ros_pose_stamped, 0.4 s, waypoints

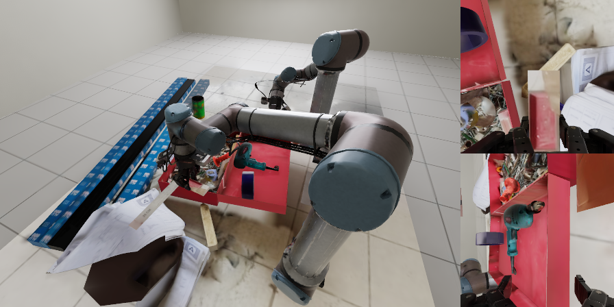R 341 -306 138, -14 83 -55, 2 -55 -84, 81. L 480 325 229, 0 1 -100, 6 100 1, 40. Camera 110 769 872, 31 -68 -66, -91 -42 0
right_pose: {position: {x: 0.3408, y: -0.3055, z: 0.1383}, orientation: {x: -0.878, y: -0.042, z: 0.055, w: 0.474}}
right_gripper: {position: 0.0814}
left_pose: {position: {x: 0.4804, y: 0.3247, z: 0.2288}, orientation: {x: 0.029, y: 1.000, z: 0.004, w: 0.001}}
left_gripper: {position: 0.0400}

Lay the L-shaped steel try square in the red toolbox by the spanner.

right_pose: {position: {x: 0.3407, y: -0.3054, z: 0.1383}, orientation: {x: -0.878, y: -0.043, z: 0.055, w: 0.474}}
right_gripper: {position: 0.0818}
left_pose: {position: {x: 0.5851, y: 0.1440, z: 0.2058}, orientation: {x: 0.033, y: 0.999, z: -0.002, w: -0.001}}
left_gripper: {position: 0.0000}
